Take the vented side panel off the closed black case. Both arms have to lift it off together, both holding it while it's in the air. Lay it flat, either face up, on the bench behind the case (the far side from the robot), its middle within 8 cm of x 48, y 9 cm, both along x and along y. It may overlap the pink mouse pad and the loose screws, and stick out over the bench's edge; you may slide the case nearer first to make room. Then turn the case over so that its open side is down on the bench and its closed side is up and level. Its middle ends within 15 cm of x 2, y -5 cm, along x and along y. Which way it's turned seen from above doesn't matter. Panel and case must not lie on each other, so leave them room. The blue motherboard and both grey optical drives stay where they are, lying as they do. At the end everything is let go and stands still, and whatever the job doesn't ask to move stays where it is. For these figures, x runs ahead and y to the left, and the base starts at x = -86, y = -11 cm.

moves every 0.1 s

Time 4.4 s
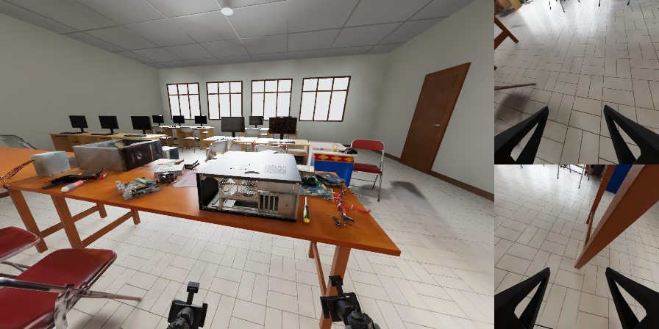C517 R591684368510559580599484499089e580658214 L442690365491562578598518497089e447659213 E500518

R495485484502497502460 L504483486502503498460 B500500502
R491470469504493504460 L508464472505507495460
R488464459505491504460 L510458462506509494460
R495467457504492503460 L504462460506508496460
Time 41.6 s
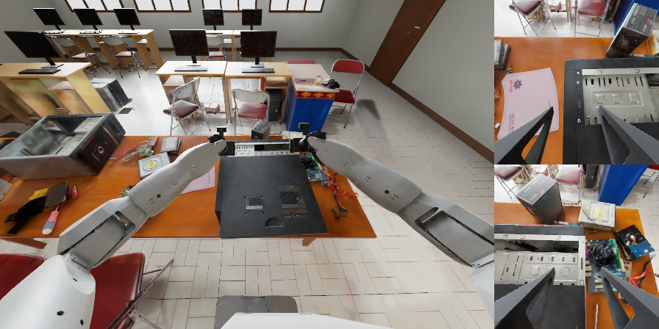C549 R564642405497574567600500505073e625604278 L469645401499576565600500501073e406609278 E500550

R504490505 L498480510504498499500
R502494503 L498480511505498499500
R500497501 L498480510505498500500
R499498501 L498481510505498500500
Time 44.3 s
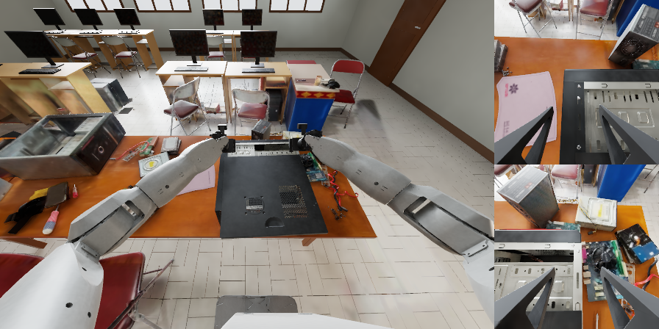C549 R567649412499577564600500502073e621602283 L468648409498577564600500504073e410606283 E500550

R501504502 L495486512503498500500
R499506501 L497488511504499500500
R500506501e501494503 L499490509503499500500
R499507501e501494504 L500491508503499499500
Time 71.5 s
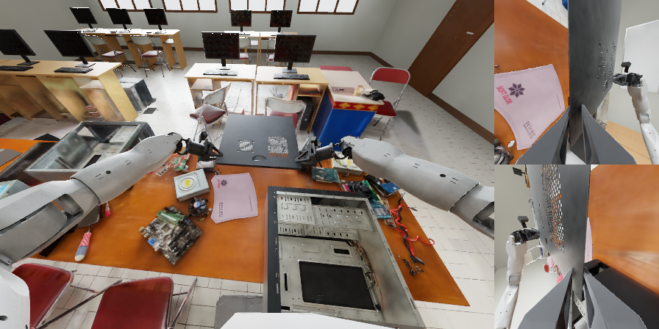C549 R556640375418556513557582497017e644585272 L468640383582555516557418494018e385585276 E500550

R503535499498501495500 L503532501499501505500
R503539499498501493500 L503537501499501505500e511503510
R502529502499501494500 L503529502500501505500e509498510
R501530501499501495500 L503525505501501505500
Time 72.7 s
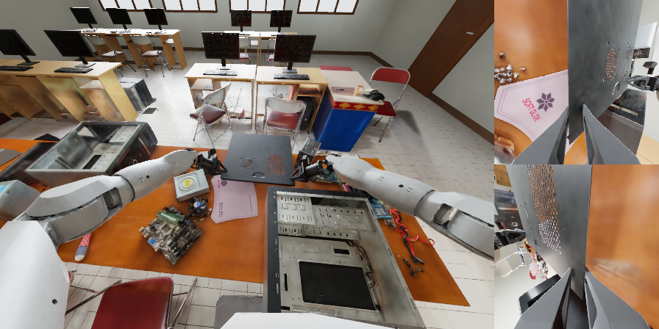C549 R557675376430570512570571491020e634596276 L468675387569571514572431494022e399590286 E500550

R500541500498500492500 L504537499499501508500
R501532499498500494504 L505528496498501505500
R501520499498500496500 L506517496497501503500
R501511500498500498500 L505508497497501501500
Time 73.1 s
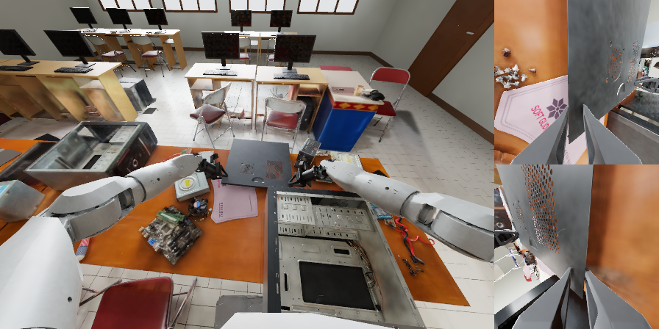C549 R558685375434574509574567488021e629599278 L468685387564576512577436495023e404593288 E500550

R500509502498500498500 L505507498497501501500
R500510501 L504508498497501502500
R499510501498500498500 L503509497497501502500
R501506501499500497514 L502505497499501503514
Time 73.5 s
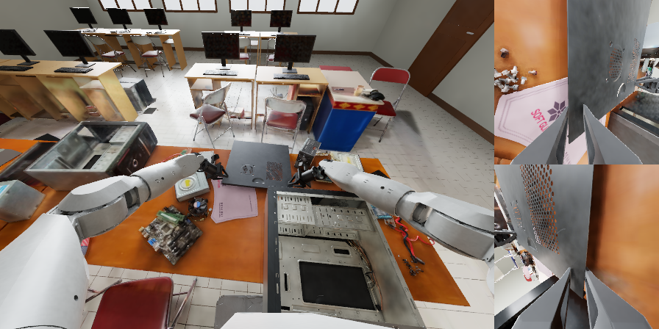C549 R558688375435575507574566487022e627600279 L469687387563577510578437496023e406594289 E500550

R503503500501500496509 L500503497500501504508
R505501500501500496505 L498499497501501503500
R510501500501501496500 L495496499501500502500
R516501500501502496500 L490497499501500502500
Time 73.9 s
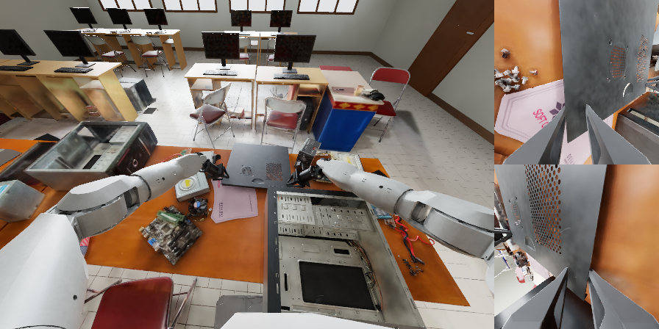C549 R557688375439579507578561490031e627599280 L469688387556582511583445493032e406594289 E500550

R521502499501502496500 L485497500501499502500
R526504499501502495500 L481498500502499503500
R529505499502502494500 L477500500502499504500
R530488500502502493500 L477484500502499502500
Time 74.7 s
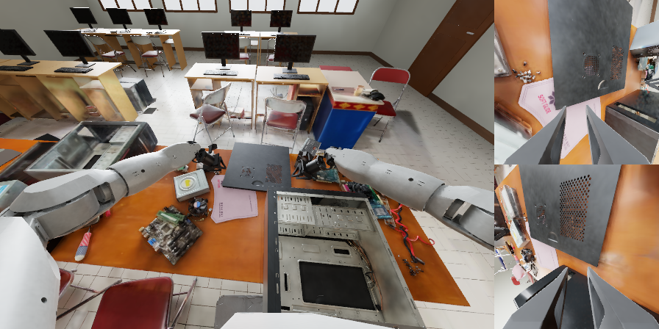C549 R560666375443581511581558493031e638589277 L466666388556581516583445489031e395584286 E500550

R519458501500503497500 L486455494498499499500
R520471499504503492533 L486469491503497504540
R519481499510504487533 L486480489508494510540
R517488498512505486520e516496483 L489488484509494511539
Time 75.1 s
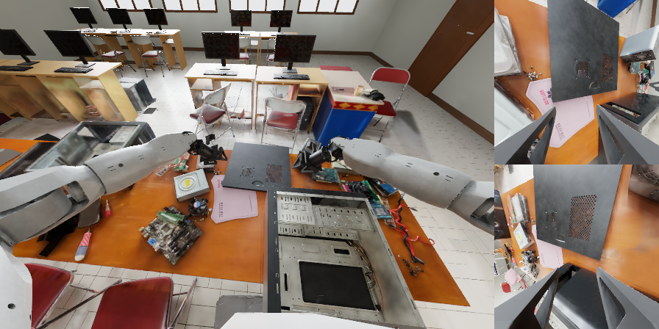C549 R560651374450585520586551497061e644582275 L466651386550583526587452488071e387577282 E500550

R517493495512504486500e514500482 L491492482508494511519
R517499494512505486500 L490494484509494512508
R517500492511505485500 L491493484509494511500
R517497494511505486500 L491492485509494511500e488503483
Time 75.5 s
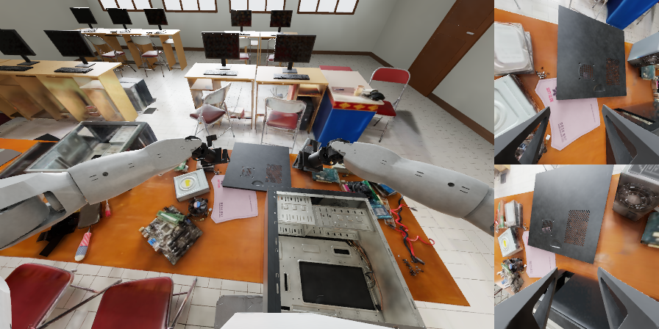C549 R560646373466586537593536503063e647582270 L467646381534584542594468489083e381575277 E500550

R516494497512505486500 L491492485509494511500e490505484
R517494497512505486500 L492497483509494511500
R516494496511505486500e505502491 L492502480508494512500
R516493497512505486500e505501492 L492500481508494512500
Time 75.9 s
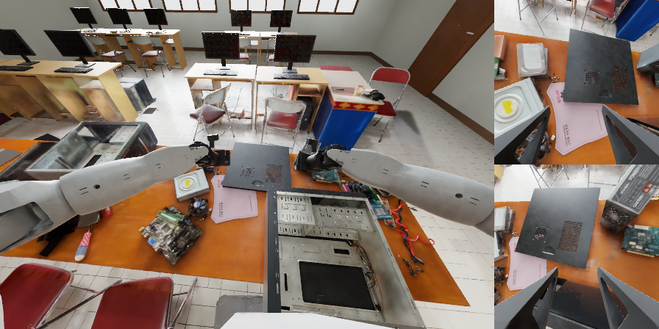C549 R560641371482582554598518505063e649582269 L468640376517580558598484493083e379576274 E500550

R515495496512505487500 L493496483508494511500
R515496495511505487500 L493495485508494511500
R516493497512506487500 L493496485509494512500
R515498499507505491500 L493503489504497507500
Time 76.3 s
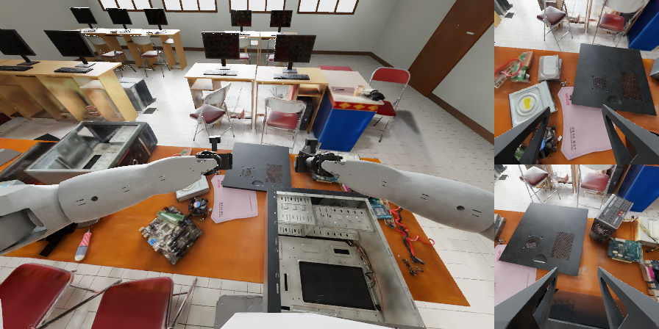C549 R561636370496573568600503503063e649582268 L468634372502572570600499499083e379577273 E500550

R513505499501503496500 L493508494
R516507502499503498500 L489510498498499502500
R517507502499503498500 L488509499498498502500
R517507502499504498500 L488509499498498502500
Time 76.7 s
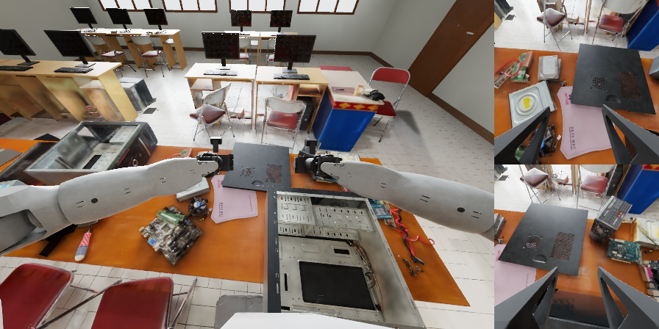C549 R560636369496573569600502504063e649582268 L468634371502571570600499499083e379577273 E500550

R517507502499504497500 L488509499498499502500
R517506502499504497500 L489509499
R517506502499504498500 L488508499
R517507502499503498500 L488508499498498502500
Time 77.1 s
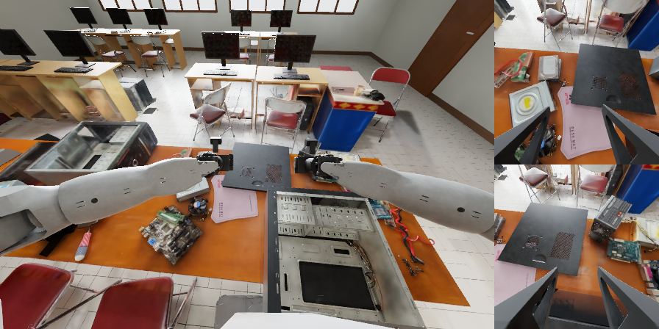C549 R560636369496573568600502503063e649582268 L468634371502571570600499499083e379577273 E500550

R517507502499503498500 L488509499498498502500
R517507502500504498500 L489509499
R517507502500504497500 L489509499
R517507502499504497500 L489508499
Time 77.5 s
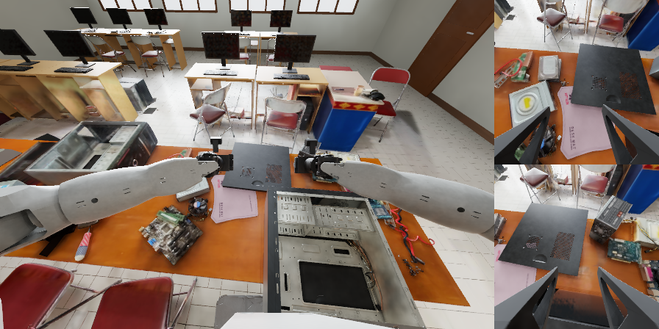C549 R560636369496573569600502503063e649582268 L468635371501571570600499499083e379577273 E500550

R517506502499503498500 L489509499
R517506502499504498500 L492507498
R517507502499504497500 L492506498
R516507502499503498500 L492506498
R517507502500503498500 L493506498
R518507502500504497500 L493506498 B497497499
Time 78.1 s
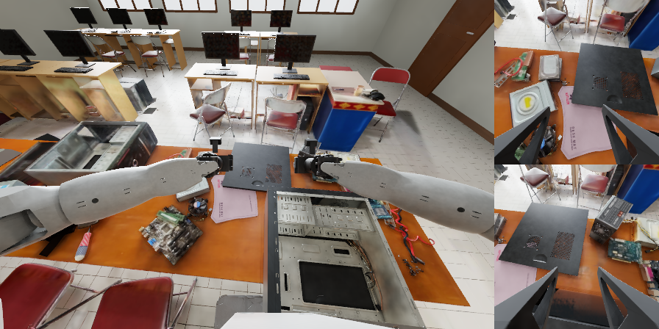C549 R560636369496573568600502504063e649582268 L467636371501572570600499500083e379577273 E500550

R517506502499504497500 L494504499 B493494498
R516506502499504498500 L497502500 B490490497
R517506502500504498500 L498500500 B487487497
R518507502499504497500 B486486497
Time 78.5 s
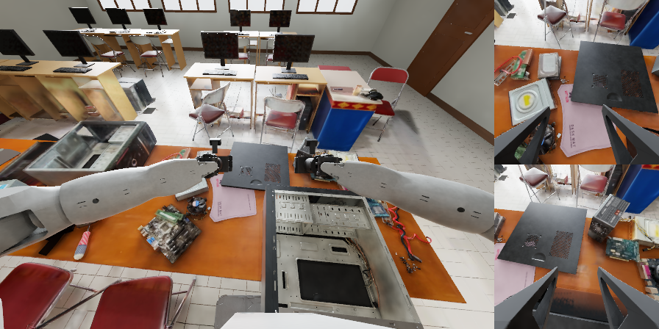C549 R560636369496573569600502503063e649582268 L467636371500572569600500500083e379577273 E500550

R517507502499504497500 B486486497
R517506502500504498500 B486486497
R516507502499503498500 B486486497
R517506502499503498500 B486486497
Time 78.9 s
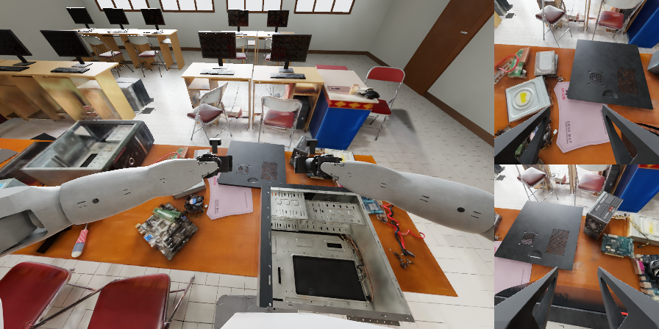C549 R561636369496573569600502503063e649582268 L467636371500572569600500500083e379577273 E500550

R517506502500504498500 B486485497
R517507502500504498500 B486485497
R516506502499503497500 B486485497
R517507502499503497500 B486486497
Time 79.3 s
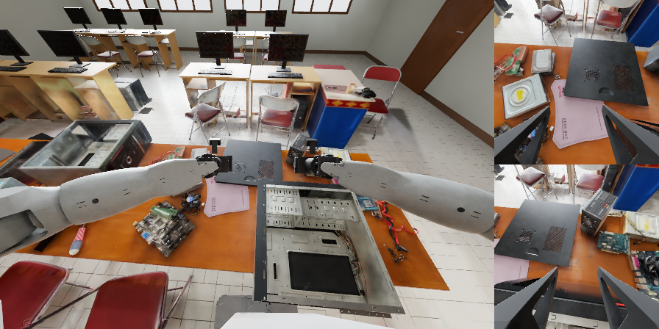C549 R560636369496573569600502503063e649582268 L467636371500572569600500500083e379577273 E500550

R517506502499504498500 B486486497
R517507502499504498500 B487486497
R517507502500504498500 B487486497
R517507502500504497500 B487486497
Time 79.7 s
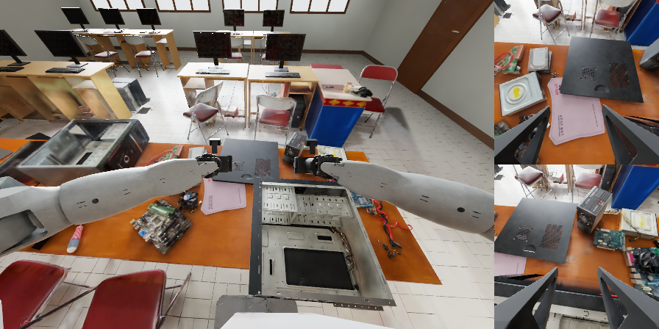C549 R560636369496573569600502503063e649582268 L467637371500572569600500500083e379577273 E500550

R517506502499504497500 B486486497
R516506502499503498500 B486485497
R517507502499503498500 B486485497
R517507502499504497500 B486485497
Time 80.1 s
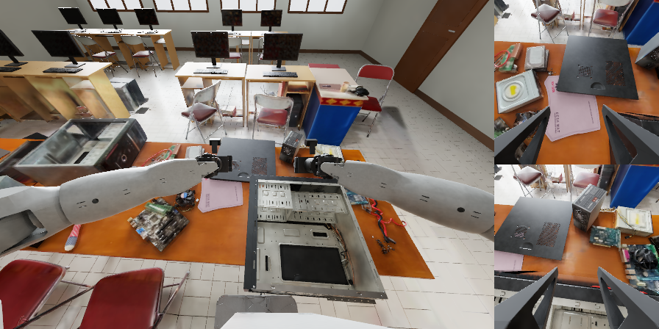C549 R560636369496573569600502503063e649582268 L467637371500572569600500500083e379577273 E500550

R517507502499504497500 B486485497
R517507502499504498500 B486486497
R516507502499503498500 B486486497
R516507502499503498500 B486486497
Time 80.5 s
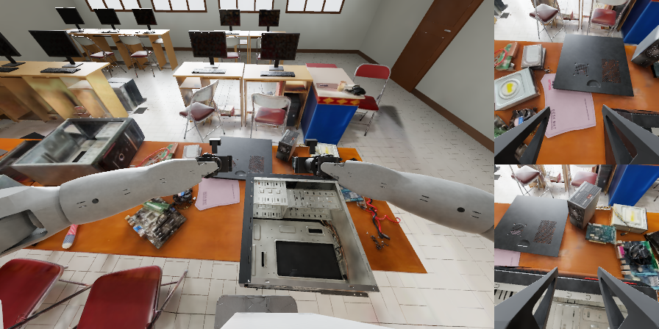C549 R561636369496573568600502503063e649582268 L467637371500572569600500500083e379577273 E500550

R517507502500504498500 B486486497
R518507502500504498500 B487486496
R517506502499504497500 B487485497
R517506502499503497500 B487485497
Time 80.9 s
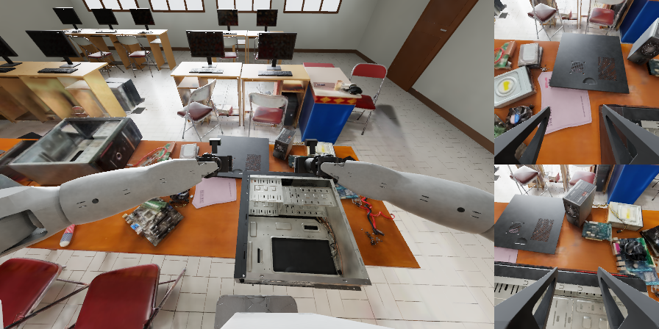C549 R560636369496573568600502503063e649582268 L467637371500572569600500500083e379577273 E500550

R516506502500503498500 B486485497
R517507502500504498500 B486486497
R517507502499504498500 B486486497
R517506502499504497500 B486486497
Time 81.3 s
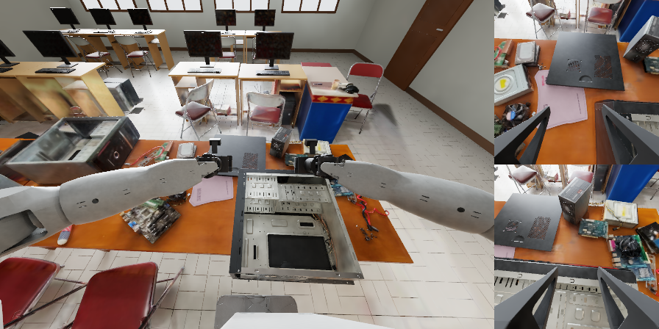C549 R560636369496573569600502503063e649582268 L467637371500572569600500500083e379577273 E500550

R517506502499503497500 B486486497
R517506502499503498500 B486486497
R517507502499504498500 B486485497
R517507502500504498500 B487485497
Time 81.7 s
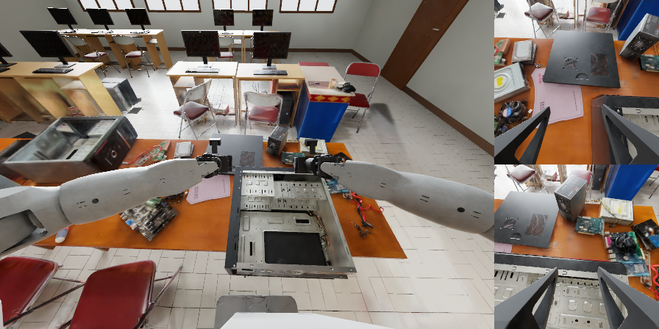C549 R560636369496573568600502503063e649582268 L467637371500572569600500500083e379577273 E500550

R516507502500504498500 B487485497
R517506502499504498500 B487486497
R517506502499503497500 B486486497
R517507502499503497500 B486486497
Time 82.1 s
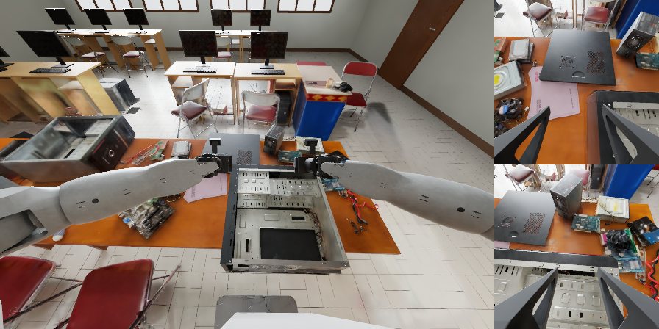C549 R560636369496573568600502503063e649582268 L467637371500572569600500500083e379577273 E500550

R517507502500504498500 B486486497
R517507502500504498500 B486485497
R517506502499504498500 B486485497
R517506502499504497500 B486485497
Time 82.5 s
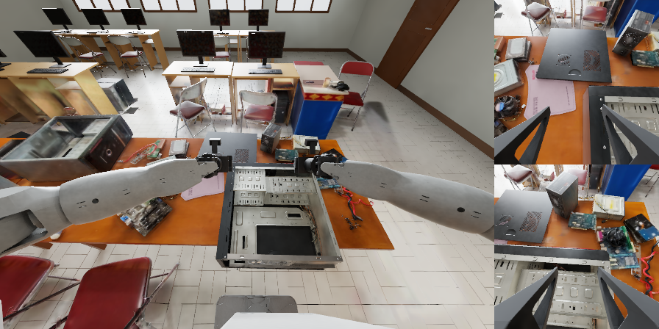C549 R560636369496573569600502503063e649582268 L467637371500572569600500500083e379577273 E500550

R517506502499503497500 B486486497
R517507502499503498500 B486486497
R517507502500504498500 B487486497
R517507502500504498500 B487486497
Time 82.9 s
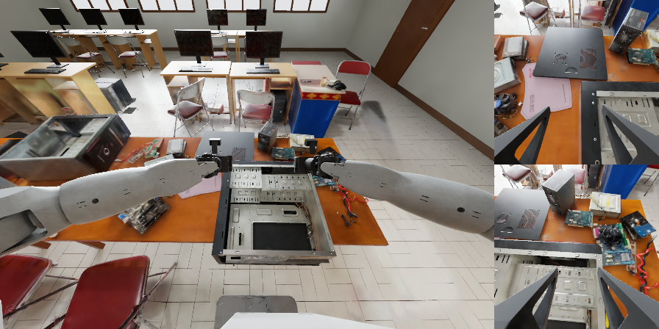C549 R560636369496573568600502503063e649582268 L467637371500572569600500500083e379577273 E500550

R517506503499504498500 B487485497
R517506502499504497500 B486485497
R517507502500504497500 B486485497
R517507502499503498500 B486486497
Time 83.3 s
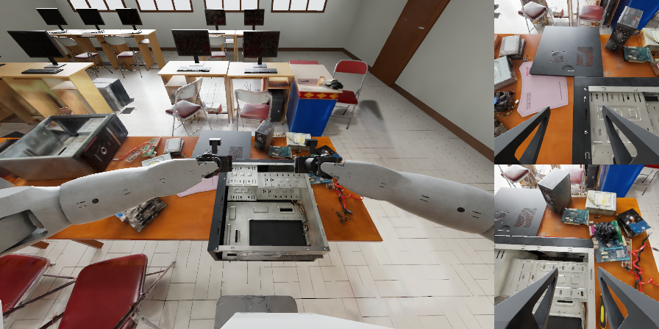C549 R561636369496573569600502503063e649582268 L467637371500572569600500500083e379577273 E500550

R516506502499503498500 B486486497
R517506502500504497500 B490489498
R517507502499504497500 B493493499
R517507502499503498500 B497496499
